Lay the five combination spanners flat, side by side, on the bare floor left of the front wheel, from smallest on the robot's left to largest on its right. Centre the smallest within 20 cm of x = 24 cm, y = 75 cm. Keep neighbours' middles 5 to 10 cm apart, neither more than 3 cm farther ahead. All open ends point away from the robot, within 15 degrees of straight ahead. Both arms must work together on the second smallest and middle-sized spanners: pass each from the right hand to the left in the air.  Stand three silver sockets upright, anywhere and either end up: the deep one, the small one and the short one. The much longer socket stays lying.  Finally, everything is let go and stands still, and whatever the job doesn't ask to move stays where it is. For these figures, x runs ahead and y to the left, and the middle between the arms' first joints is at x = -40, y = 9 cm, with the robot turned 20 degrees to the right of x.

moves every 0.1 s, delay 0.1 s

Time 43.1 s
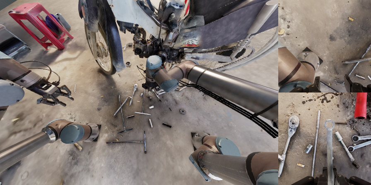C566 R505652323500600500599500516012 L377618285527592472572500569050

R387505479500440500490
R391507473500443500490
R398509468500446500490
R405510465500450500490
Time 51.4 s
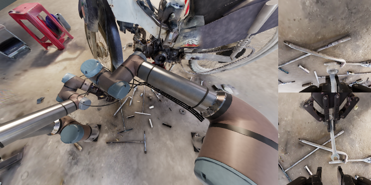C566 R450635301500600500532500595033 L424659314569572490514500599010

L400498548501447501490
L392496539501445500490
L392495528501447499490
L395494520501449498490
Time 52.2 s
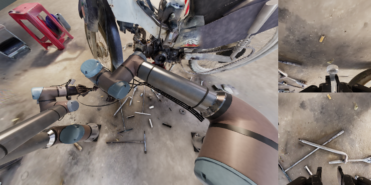C566 R450635301500600500532500595033 L377657329553571545435500576010

L490499500501495500490
L495499500
L498499500
hold
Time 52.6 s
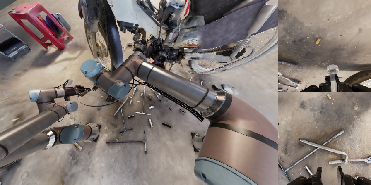C566 R450635301500600500532500595033 L373657330551571549431500572010

hold
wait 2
L498502503499499500490
L490508510499495500490
L478516520498489501490
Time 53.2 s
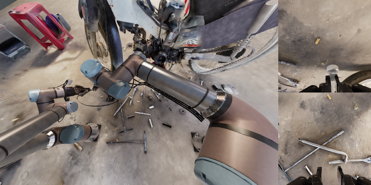C566 R450635301500600500532500595033 L373657330550571549430500571010

L462524533497481502490
L446534543496472503490
L431543549496465504490
L418550552496458504490
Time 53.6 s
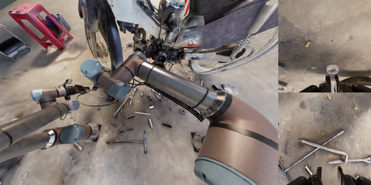C566 R450635301500600500532500595033 L365662336542573554421500561010

L408555550498454503490
L402558544499451502490
L400559535501450501490
L402557525503451500490
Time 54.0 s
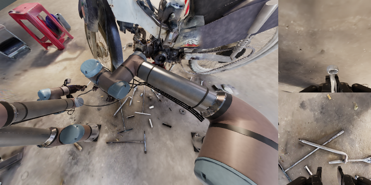C566 R450635301500600500532500595033 L344675348518575563404499528010

L409553515505454499490
L419547507506459499490
L433539501506465499490
L450529498505474499490
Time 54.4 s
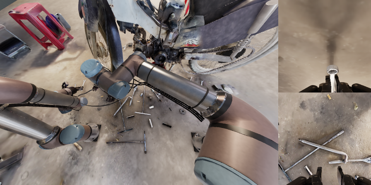C566 R450635301500600500532500595033 L322688352492573568401499490010

L468519497504483500490
L481511498502490500490
L490506498501495500490
L495503499
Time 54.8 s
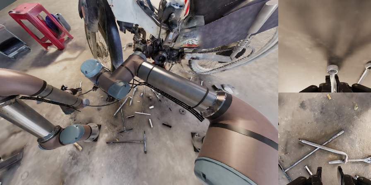C566 R450635301500600500532500595033 L312693351480571568404500472010

L497502500
L498502500
hold
hold
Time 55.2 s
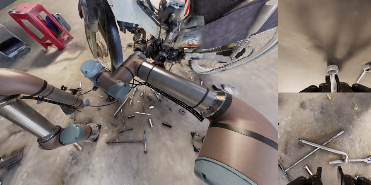C566 R450635301500600500532500595033 L311694351480571568404500472010

hold
hold
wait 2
L501499500500500500520
L501499500500500500520
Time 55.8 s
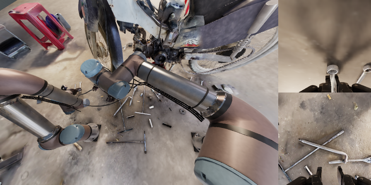C566 R450635301500600500532500595033 L311694351480571568404500471010

L501499500500500500520
L501499500500500500520
L504486498500502500513
L507473496500503500500
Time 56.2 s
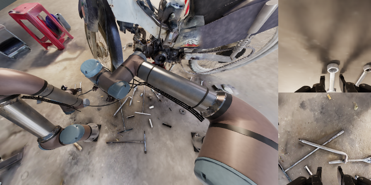C566 R450635301500600500532500595033 L311694351480571568404500472030

L524460488500511500500
L540451480500518500500
L554448473500525500505
L564447467500529500505
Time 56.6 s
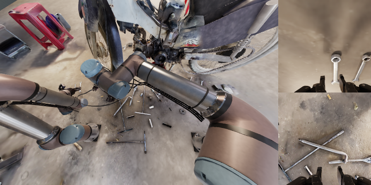C566 R450635301500600500532500595033 L316685349485571569402500479030

L569447464500531500508
L554460471500525500508
L556461470500525500500
L558460469500526500505
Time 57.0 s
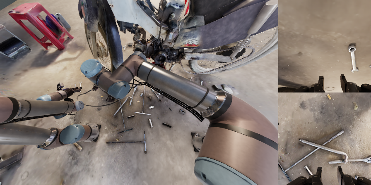C566 R450635301500600500532500595033 L333672341503571570400500505037

L564456467500529500500
L569452464500531500505
L571450462500532500505
L555462470500525500506
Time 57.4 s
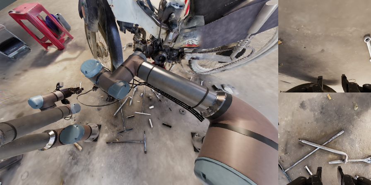C566 R450635301500600500532500595033 L346662335518571568403500525039

L555461469500525500505
L557459469500526500500
L563454467500529500505
L568451464500531499500
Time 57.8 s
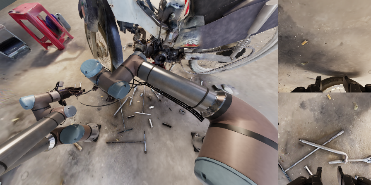C566 R450635301500600500532500595033 L361653328532571562411500546045

L553461471501524499500
L547465474501522499500
L542469476501519500500
L531477483500514500500
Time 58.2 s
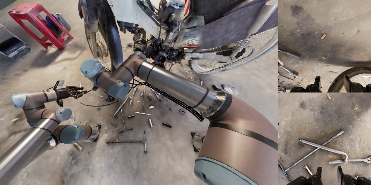C566 R450635301500600500532500595033 L375643321545571554423500564048

L521484488500510500500
L512490494500506500500
L506494497500503500500
L503497499
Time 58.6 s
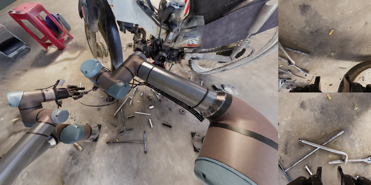C566 R450635301500600500532500595033 L381638317550571549430500571048

L501498500
hold
hold
hold
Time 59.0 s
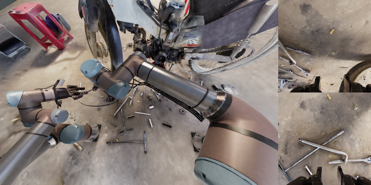C566 R450635301500600500532500595033 L381638317551571549431500572048

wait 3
R502500502500501500500
R508499506500505500500
R518499513500511500500
R530499521500518500500
R544497528500526501500
R557498534500533501500
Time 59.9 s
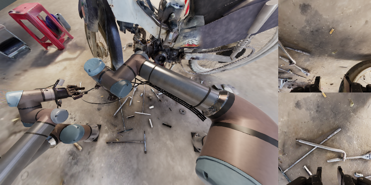C566 R454636305501600500542500591033 L381638317551571549431500572048

R570499538500540501500
R582500539500547501500
R593502539500552500500
R602505536500557500500
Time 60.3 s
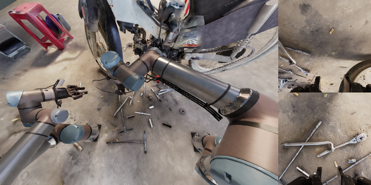C566 R468636313500600500566500575033 L381638317551571549430500572048

R609508531500561500500
R614511526500564500500
R617514519501566500500
R618517511501567500500
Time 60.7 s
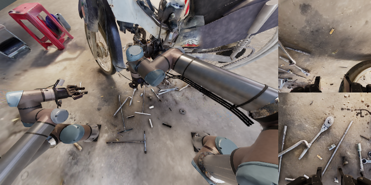C566 R494638322500600499594500535033 L381638317551571549430500572048

R617520503501567500500
R614523495501566500500
R609526488500565500500
R602527482500563500500
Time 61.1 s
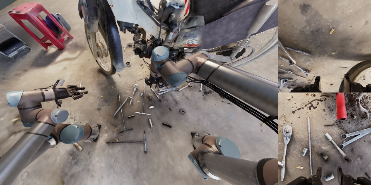C566 R522643324500600499598500480033 L381638317551571549430500572048

R593528478500560500500
R584528475501556500500
R573527474501551500500
R563525474501545500500
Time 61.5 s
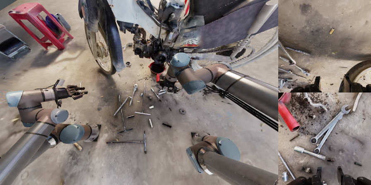C566 R545650320500600499576500435033 L381638317551571549430500572048

R552522476501538500500
R541518480500530500500
R529513485500522500500
R518508490500514500500
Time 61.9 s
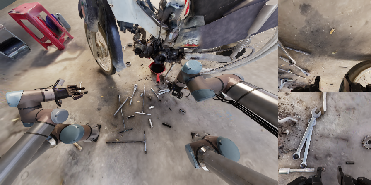C566 R559656314500600500548500412033 L381638317551571549430500572048

R510504494500508500500
R505501497501504500500
R503500499
hold
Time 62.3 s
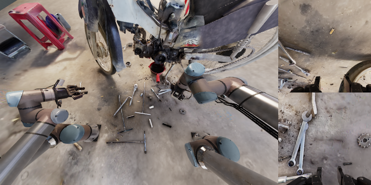C566 R562657313500600500542500409033 L381638317551571549430500572048

hold
hold
hold
hold
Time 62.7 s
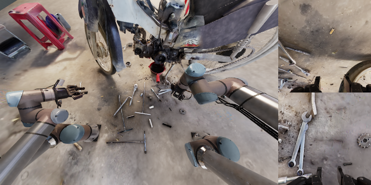C566 R562657313500600500542500409033 L381638317551571549430500572048

R501500501500501500500
R504501506500505500500
R509502513500511500500
R515504522501518501500
R523505532501526501500
R532507541502533501500
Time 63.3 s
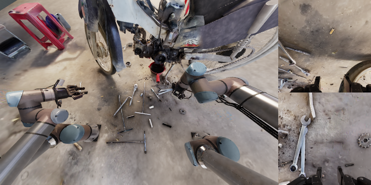C566 R565657316500600501532501405033 L381638317551571549430500572048

R540509548502540502500
R549511554503547502500
R558514559503552502500
R567516561503557502500
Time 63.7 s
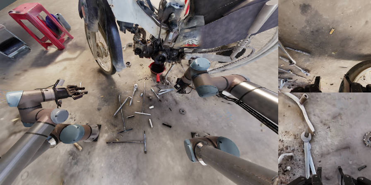C566 R574660328499600503498503400033 L381638317551571549430500572048

R576517562503560503500
R584519561504563503500
R591520558504565504500
R597522554504567504500
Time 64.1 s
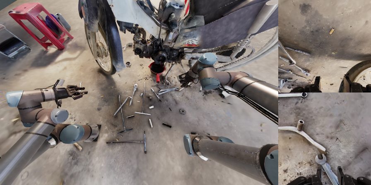C566 R590663342500600506455505411033 L381638317551571549430500572048

R602523549504567504500
R605524544505566504500
R606524537505565504500
R605524531505562504500
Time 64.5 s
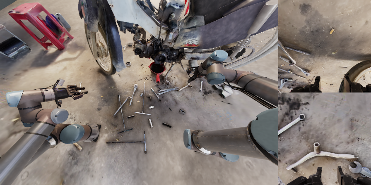C566 R613668355501600510415506448033 L381638317551571549430500572048

R601523524505559504500
R596523518504555504500
R589521513504550504500
R579520509504544503500
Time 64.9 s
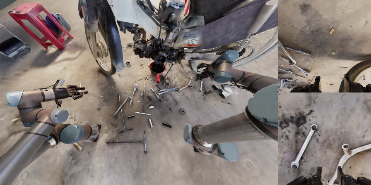C566 R638674362503599513400504496033 L381638317551571549430500572048

R568517505503537503500
R554514503503530502500
R539511502502522502500
R525507501501514501500
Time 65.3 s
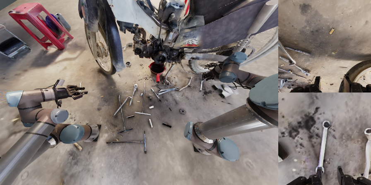C566 R656678363506599514405501531033 L381638317551571549430500572048

R514505501501508501500
R507503501500504501500
R503502501
R501501501
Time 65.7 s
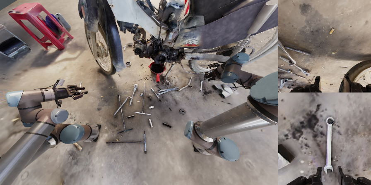C566 R660679364506599514407500538033 L381638317551571549430500572048

hold
hold
hold
hold
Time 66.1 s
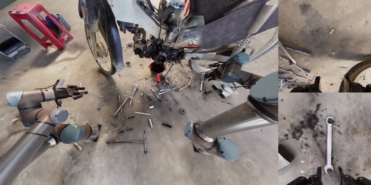C566 R660679364506599514408500538033 L381638317551571549430500572048

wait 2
R500516500
R498545499
R497559498500501500500
R497553497
R497538497
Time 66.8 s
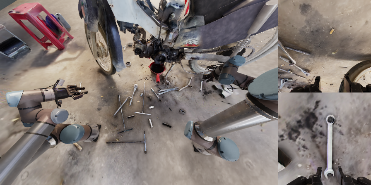C566 R660687364506599514408500538033 L381638317551571549430500572048

R498522498
R498511499
R499505499
R499502499
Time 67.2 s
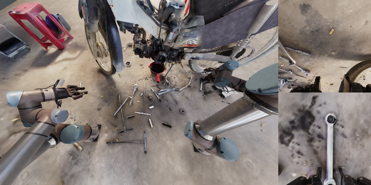C566 R659694363506599514408500539033 L381638317551571549430500572048

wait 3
R500498500
R500498501
R500498501
R501498501
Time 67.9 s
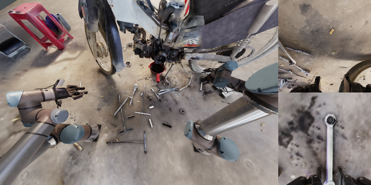C566 R659695363506599514408500539033 L381638317551571549430500572048

R501498501
hold
hold
hold
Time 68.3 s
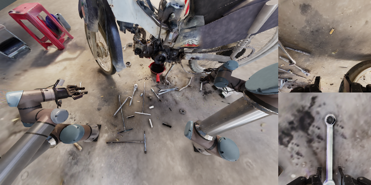C566 R659694363506599514408500539033 L381638317551571549430500572048

hold
R500501500
R500503500
R500503500
R500503500
R500504499
R500504499
R499503499
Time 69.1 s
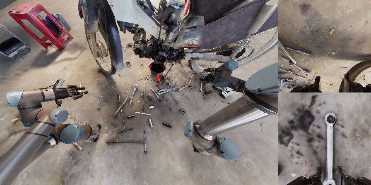C566 R659694364506599514408500539033 L381638317551571549430500572048

R499502499
hold
hold
hold
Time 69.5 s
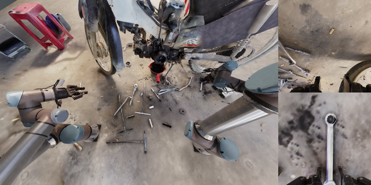C566 R659695363506599514408500539033 L381638317551571549430500572048

hold
R500499500501500500468
R500499500501500500468
R500499500501500499468
hold
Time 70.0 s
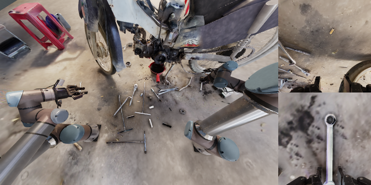C566 R659695363505599514408499539024 L381638317551571549430500572048

R501499501500500499476
R501499501500500500488
R498485499500501500488
R496472498500502500488
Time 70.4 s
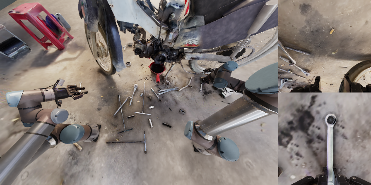C566 R659695363506599514408500539013 L381638317551571549430500572048

R481458489500509500490
R466449480500516500490
R452446471500523500490
R441447463499528500490
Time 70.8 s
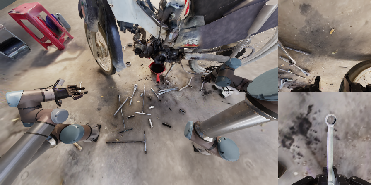C566 R654684360507599514412500547013 L381638317551571549430500572048

R436448459499531500490
R450461468500524500490
R449462467500525500490
R447461466500526500490
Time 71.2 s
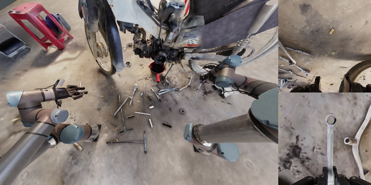C566 R642674352510599512423500564013 L381638317551571549430500572048

R441457463500529501490
R436453459500531501490
R434451457500532501490
R449462466499525500490
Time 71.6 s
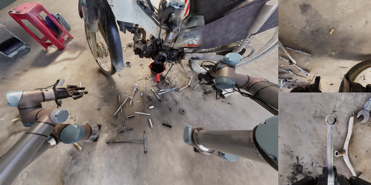C566 R629663344512599510440500580013 L381638317551571549430500572048

R448462466499525500490
R447461466499526500490
R442456464500528500490
R437452461500531500490
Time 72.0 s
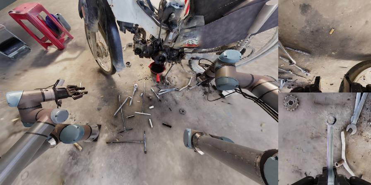C566 R616654335514599506459500591013 L381638317551571549430500572048

R434450459500532500490
R449461468500525500490
R449460467500525500490
R454464470500522500490
